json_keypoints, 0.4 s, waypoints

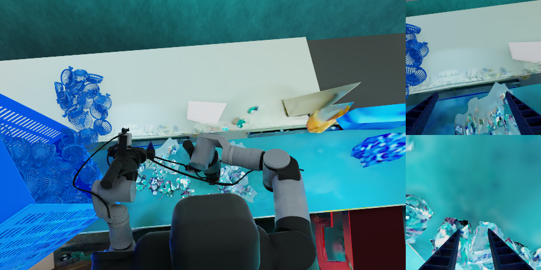R 313 -87 35, -15 -14 -98, 98 -18 -13, 43. L 440 225 226, 80 -12 -59, -16 -99 -2, 103. Camera 78 -14 1220, 35 -2 -94, -9 -100 -1
{"right": {"points": [331.2, -70.0, 152.0, 282.1, -81.6, 38.7, 343.3, -92.6, 30.7]}, "left": {"points": [344.2, 239.3, 297.4, 430.0, 164.4, 225.0, 449.7, 286.2, 227.6]}}

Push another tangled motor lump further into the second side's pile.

{"right": {"points": [325.8, -131.0, 151.1, 277.1, -147.5, 38.1, 339.3, -157.4, 30.6]}}
